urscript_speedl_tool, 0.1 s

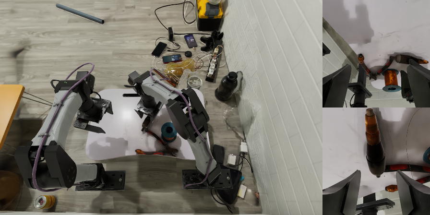R -81 813 359, 4 100 -5, 87 -6 -49, 56. L -249 720 300, -1 100 0, 25 1 97, 87. Camera 864, -1 89 45, 100 2 0

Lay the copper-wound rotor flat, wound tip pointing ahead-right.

speedl(in_tool([0.000, 0.000, 0.000, 0.00, 0.00, 0.00]), a=5) # right
rq_move(92) # right
speedl(in_tool([0.000, 0.000, 0.000, 0.00, 0.00, 0.00]), a=5) # left
rq_move(1) # left
